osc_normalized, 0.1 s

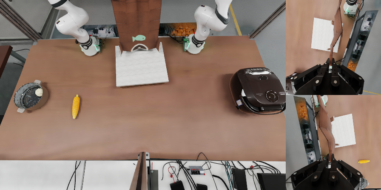R 91 -151 586, -2 1 -100, 100 -9 -2, 12. L 64 107 585, -1 -1 -100, -96 -26 1, 12. Camera 853 20 1052, -33 -1 -94, 0 100 -1

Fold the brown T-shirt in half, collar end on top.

[-0.067, -0.003, 0.002, -0.002, -0.006, -0.076, 1.00, -0.067, -0.013, 0.000, 0.000, -0.001, 0.076, 1.00]
